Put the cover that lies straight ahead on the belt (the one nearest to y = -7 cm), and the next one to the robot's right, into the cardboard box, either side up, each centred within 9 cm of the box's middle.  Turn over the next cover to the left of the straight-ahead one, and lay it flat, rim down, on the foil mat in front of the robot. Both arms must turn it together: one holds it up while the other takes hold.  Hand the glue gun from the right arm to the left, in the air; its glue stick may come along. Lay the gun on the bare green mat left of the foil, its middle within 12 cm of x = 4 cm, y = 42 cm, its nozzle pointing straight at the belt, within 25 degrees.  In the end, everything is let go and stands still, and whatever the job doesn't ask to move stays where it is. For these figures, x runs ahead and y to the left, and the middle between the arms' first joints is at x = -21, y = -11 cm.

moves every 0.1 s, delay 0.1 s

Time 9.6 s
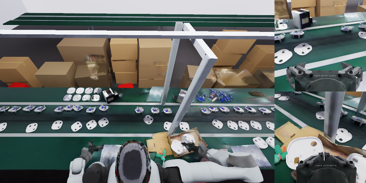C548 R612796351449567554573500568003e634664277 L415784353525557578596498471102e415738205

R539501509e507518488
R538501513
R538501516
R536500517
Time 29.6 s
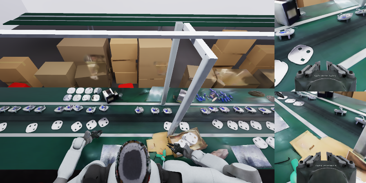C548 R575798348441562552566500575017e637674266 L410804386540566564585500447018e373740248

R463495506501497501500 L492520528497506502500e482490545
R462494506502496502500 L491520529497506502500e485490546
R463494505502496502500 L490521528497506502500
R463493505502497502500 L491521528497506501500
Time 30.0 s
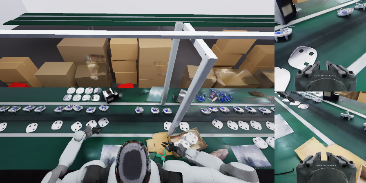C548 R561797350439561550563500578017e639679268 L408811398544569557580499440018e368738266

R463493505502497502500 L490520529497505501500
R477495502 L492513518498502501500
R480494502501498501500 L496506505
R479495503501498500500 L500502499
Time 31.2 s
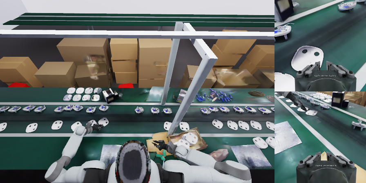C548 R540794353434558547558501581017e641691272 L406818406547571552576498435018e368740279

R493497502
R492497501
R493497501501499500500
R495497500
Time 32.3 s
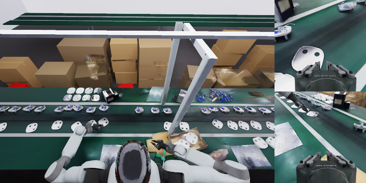C548 R537793354433558547557500582017e641693273 L406817407547571552576498435018e368740280

L519513517
L517513517
L512515513
L509518509
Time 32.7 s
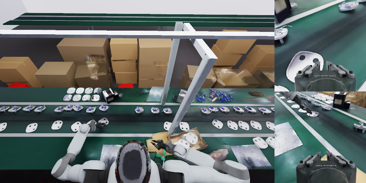C548 R537793353433558547557500582017e641693273 L413822414547571553576498435018e373746285

L503515504
L501509502
L499505501
L501503500
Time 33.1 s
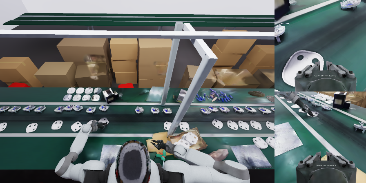C548 R537793353433558547557500582017e641693273 L414827416547571552576498435018e375749288

L501502500500500500482
L501501500500500500482
L501501500500500500491
hold
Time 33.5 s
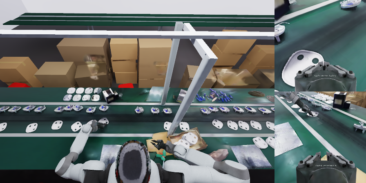C548 R537793353433558547557500582017e641693273 L414827416547571553576498435003e375749288

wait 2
L501489499
L501477498
L504461492
L508455484
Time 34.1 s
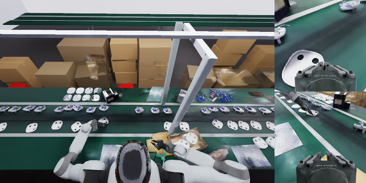C548 R537793353433558547557500582017e641693273 L414820414546572552577498436003e373747286

L508471488e486481489
L506489497e493490498
L502500499
hold
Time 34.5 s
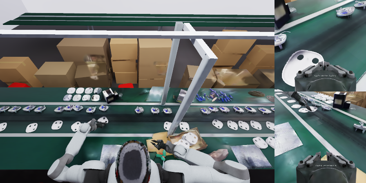C548 R537793353433558547557500582017e641693273 L416813411546571552576498435003e369742283

hold
hold
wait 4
R493498501497500503525 L505493495499498492497
R486496502495500505525 L510486490498496485497
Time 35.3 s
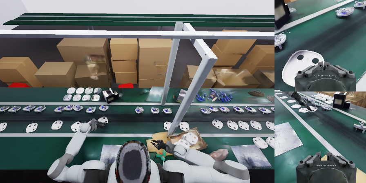C548 R536793353433558546557501582020e641694273 L417812411548570553576496436003e369742282

R484495505494501505518 L511485486497495483497
R484496505494501505506 L512485486497495482497
R484495506494501505500 L513485486497495482497e498497484
R485496505494501505500 L512486486497495482497e498496484
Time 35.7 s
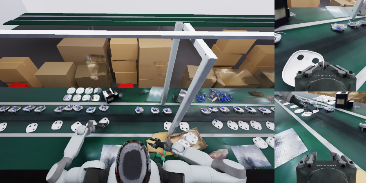C548 R528791354428556541557514581041e641700275 L423804406562556555577471443003e370743275

R484495506495501505500 L511486486497495483497
R484496505494501505500 L512486485497495482497
R484496505494501505500 L514486484498495482497
R484496506494501505500 L513487485498495482497
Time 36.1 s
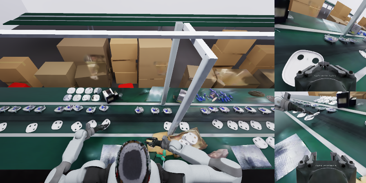C548 R521789356425554537557525578041e641706279 L428798400570540558570450450003e370743268

R484496505494501505500 L514487484497495481497e503501482
R484495506494501505500 L514487485497495482497e502499483
R484496505493501505500 L514490483497495483497
R484496506494501505500 L515489484497495482497
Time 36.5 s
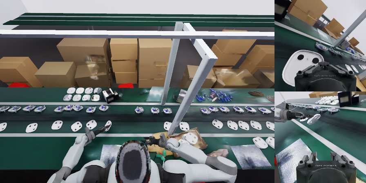C548 R514787357421552532555537575041e639713282 L433792394574523563558430457003e374746260

R484496506494501505500 L515488484497495482497
R484496506494501505500 L515487484498495481497
R485496506494501505500 L515489482498496481497e511506480
R485497506494501505500 L514489483497495482497e511504481
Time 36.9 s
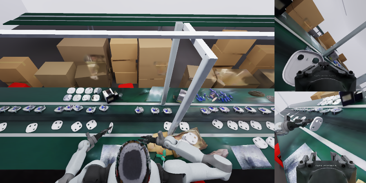C548 R507785358418549528552547571041e638719286 L439788389573507567542417463003e379750253

R484497506494501505500e493520507 L516490483497495482497
R484496506493501505500e493520507 L517490483497495482497
R484496505493501505500 L516489483497495482497
R485497506494501505500 L516489482498496481497
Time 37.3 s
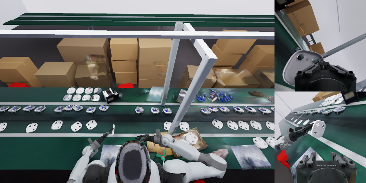C548 R500783359414545524549557566041e635726289 L444783383567491573521407469003e386754244

R484497506494501505500 L516489482498496481497
R484497506493502505500 L515490483497495482497
R484497505493501505500 L516489483497495482497
R485497505494501505500 L516488483498495481497
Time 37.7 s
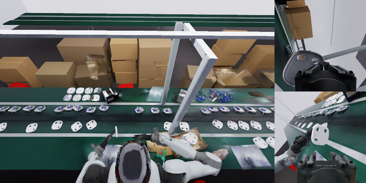C548 R493781360411541521545567560041e632732293 L450779376557477578498404473003e396757236

R485497506494501505500 L516488483498495481497
R484497506493501505500 L516489483497495481497
R485497506494501504500e493507514 L515489484498495483497
R488498505495501504500e495503513 L513490486499496486497
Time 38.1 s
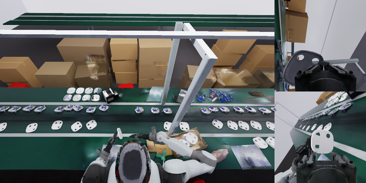C548 R486779362408536518540575553041e628738297 L457774370543466583474407475003e407759228

R491500504496501503500 L509492490499497488497
R495502503 L505496494499499493497
R496501502498501501500 L505497494499499495497
R496500502 L504496494499498494497
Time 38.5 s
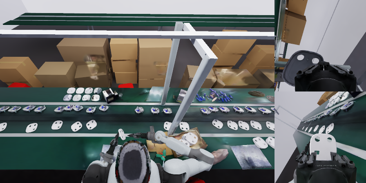C548 R482778363407533517537579549041e626739301 L460772367535462585463411475003e413759223

R496500502498501501500e499498508 L505496494499499494497e501498497
R496500503497500502500e499496508 L504496495500499495497e496498499
R497502502 L505497495500499495497
R497502503498501501500 L505498495499499495497
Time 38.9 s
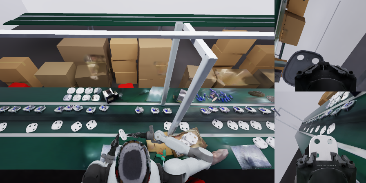C548 R480777363407532516535581547041e626739303 L462770365530460587456414475003e414759222

R497501501 L504497495499499495497
R498502501 L503497496500499497497
R500502501 L501499497e493499502
R500502501e501496503 Le491498503
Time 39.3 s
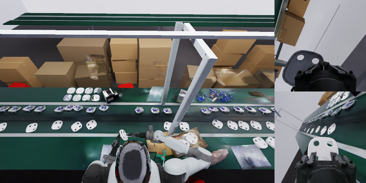C548 R479777363406531516535582546041e625740304 L463770364527459587453416475003e416759221

R501502501e501496503
R502502501
R502502501
R501501501
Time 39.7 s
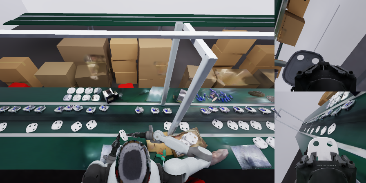C548 R479777363406531516535582545041e625739304 L463770364527459587453416475003e414758222

hold
hold
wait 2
R490500507500500501500
R482500512500501502500
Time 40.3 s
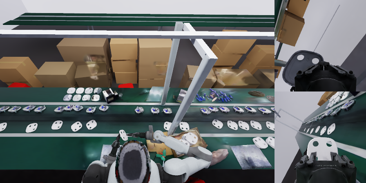C548 R478778365406531517535582545041e624740306 L463770363527459587452416475003e414758222

R479499511
R484500508
R487501505
R488503502
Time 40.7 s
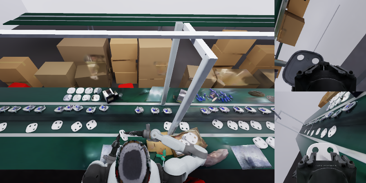C548 R472778368406530518535582545041e620744309 L463770363527459587452416475003e414758222

R489503501
R493501501
R494501501
R493501501e497499507
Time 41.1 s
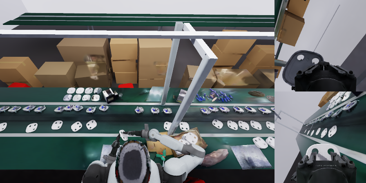C548 R469779369406530518534583545041e618745311 L463770363527459587452416475003e414758222

R492502500e496500508
R494501500
R495501500
R495500501
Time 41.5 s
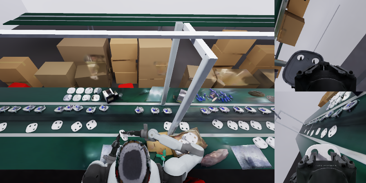C548 R467779369406530518534583545041e616746313 L463770363527459587452416475003e414758222

R496500500500500500460
R497500499500500500460
R498500499500500500471
R499500500500500500471
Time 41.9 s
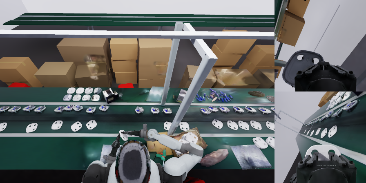C548 R466779370406530518535583545030e616746314 L463770363527459587452416475003e414758222

R499500499500500500471
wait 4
L501499500500500500515
L501499500500500500515
L501499500500500500512
hold
hold
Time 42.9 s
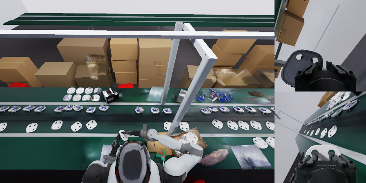C548 R466780370406530518535583544030e616746314 L463769363527459587452416475017e414758222

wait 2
L490508493
L480515487
L479516489501503508500
L484511494503505515500
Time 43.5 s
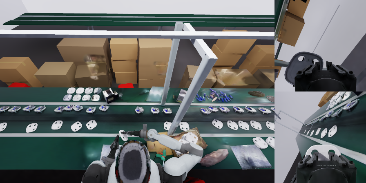C548 R466780369406530518535583545030e616746314 L459773360529459587454415475017e411756221

R497506493505496496490 L484507498504506518500
R495513485509491491490 L486507499503506518500
R492515481510490490490 L485506501504506518500
R492514482511490490490 L485506502504506518500
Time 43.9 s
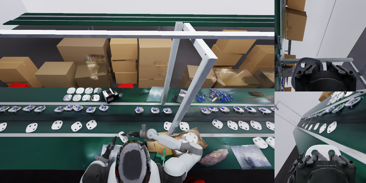C548 R465784365408538512538573557030e615745317 L453776359548466580477406474017e398750225

R492515480510489490490e495489520 L484505504504506518500
R492514482510490490490e494487523 L484504504504506518500
R493515482511490489490 L485504505504506518500
R492514480510489489490 L485505505504506518500
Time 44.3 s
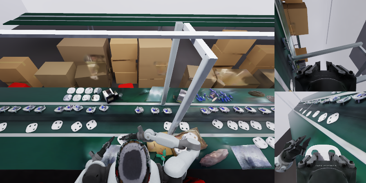C548 R463790358413549507539560570030e612742323 L448778360562474574496405470017e388745230

R492514481510489490490 L485504506504506519500
R492514481511489490490e487485527 L485504507504506519500e482486511
R493515480510490489490e484481530 L486502507504506518500e484486511
R493514481511489489490 L485502507504506518500
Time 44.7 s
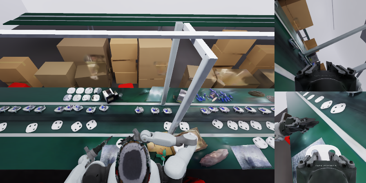C548 R460798349422563502534540585030e606738333 L442780362575491566521409464017e378738236

R493515481511489490490 L486502507504507518500
R492515481510489490490e475485528 L486502508504507518500
R492515480510489489490e471480532 L486502508504506518500
R493515482511489489490 L486502508504506518500
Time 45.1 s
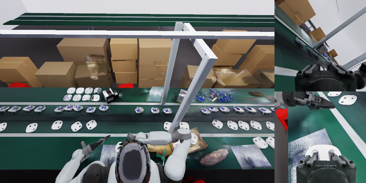C548 R458804343431573501526523594030e598734342 L437782364581507559538418457017e372731241

R493517481510489490490 L488501508504507518500
R493518483510489490490e462485525 L488500509504507518500
R494521486509491491490e460482525 L488500508504506517500e491486510
R495523491508492492490 L488500507504506517500e493488509
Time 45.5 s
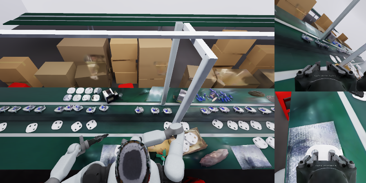C548 R455811336442582503514506599030e585729351 L432783367582526552554433449017e366724246

R498517494505496495490 L493499505502504510500
R498513499502499498490e483489509 L495498505502503507500
R498515498e484486510 L495501503502503508500
R499516501 L495499505502503508500
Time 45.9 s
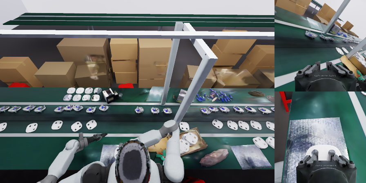C548 R454817333447584504508500600030e576726356 L429784369579537548560444443017e364720249

R500513500 L496499503501502506500
R499510500e488491506 L496499503501502505500
R499507500e487486507 L498499502501501503500
R500505503 L497499503501502505500
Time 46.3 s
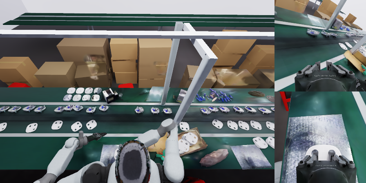C548 R453822332447585504508501600030e572723358 L427784370578543547563450441017e363718250

R500504503 L496500503501503507500
R500503502 L495498504502503507500
R500504502e494494503 L495499503502503507500
R499504501e493493503 L496500504502502507500
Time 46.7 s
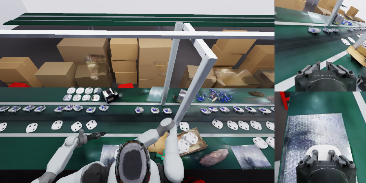C548 R454823332447585504508500600030e570721359 L425785371575549544565457437017e362716252

R500502502501500500514 L498498503501501504500
R500501502500500500513 Le498493503
R500500502500500500511 Le498494503
R500500503
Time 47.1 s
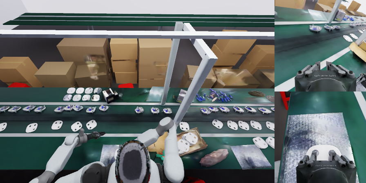C548 R454824332447585504508500600040e569720360 L424785372573552544566461436017e362715253

R500500503 L500498501
R500500503 L500498502
R499500502 L500499501
L500499501
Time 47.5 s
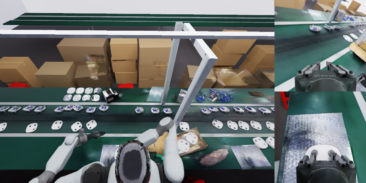C548 R454824332447585504508500600040e569720360 L424784372573552544566461436017e361714253

hold
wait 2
R501486499
R503472499
R505464500501497499500
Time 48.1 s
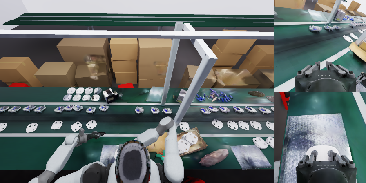C548 R454821332447585504508500600040e569717360 L424784372573552544566461436017e361714253

R507464500502494498500
R514468501503492497500e501453506
R522473502504490495500e501445504
R530483503505489494500
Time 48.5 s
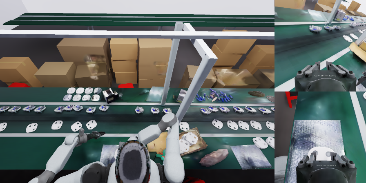C548 R459806333451587502497497600040e572702362 L424784372573552544566461436017e361714253

R534491503504489495500
R538499503503490495500e509459495
R538501505504491495500e505458494
R538502505504490494514
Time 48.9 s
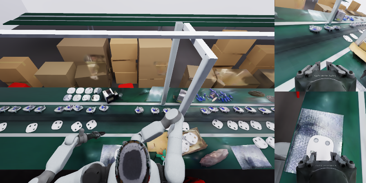C548 R471804334456590499484493598040e575687361 L424784372573552544566461436017e361714253

R538502503503490494514
R537502505504490495510
R537502503504490495500
R537502503503490495500e504473491
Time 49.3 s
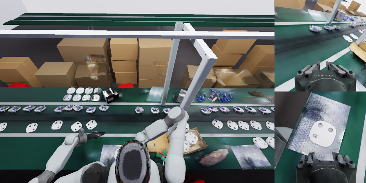C548 R485805336463593498468489594052e577675358 L424784372573552544566461436017e361714253

R537502503503490495500e503474490
R538502505504491494500
R537502503503491494500
R536502502503490495500
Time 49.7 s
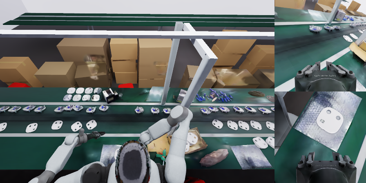C548 R499805337470595498453487588052e579666354 L424784372573552544566461436017e361714253

R537502503503490495500
R537502502503491495500e512488490
R537502503503491495500e514491490
R537502502503491495500
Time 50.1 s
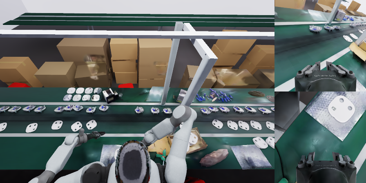C548 R514806339477597499440486579052e581659350 L424784372573552544566461436017e361714253

R536501503503491495500
R536501502503490495500
R536502502503490495500e510492490
R537502501503491494500e512494491
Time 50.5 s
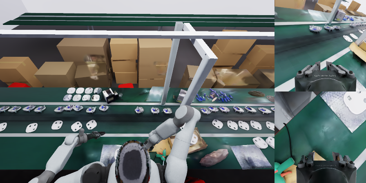C548 R528807341484599501427487568052e584654346 L424784372573552544566461436017e361714253

R536502501503491495500
R536501501502490495500
R536501502502491495500
R536502502503491495500
